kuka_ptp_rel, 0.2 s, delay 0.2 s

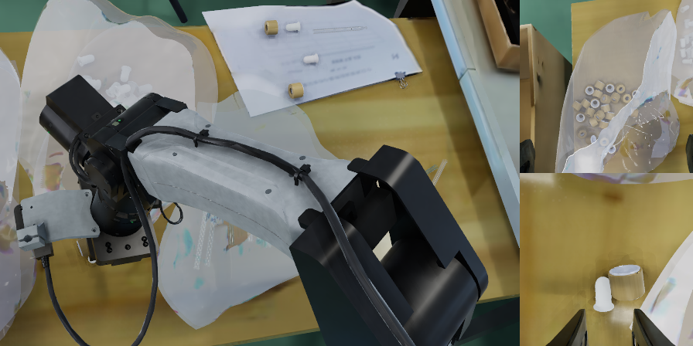R joints 44 112 77 -49 -11 -59, 253 38 35, -5 21 -98, 97 23 0, 29. L joints 13 77 99 -83 7 11, 279 291 314, 50 0 -87, -1 -100 0, 98. Camera 9 -5 707, 44 -20 -88, -9 -98 18

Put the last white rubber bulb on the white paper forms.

R: PTP_REL {A1 -0.19, A2 0.25, A3 -0.18, A4 0.34, A5 0.25, A6 -0.10}
R: GRIP(29.3)
L: GRIP(98.2)
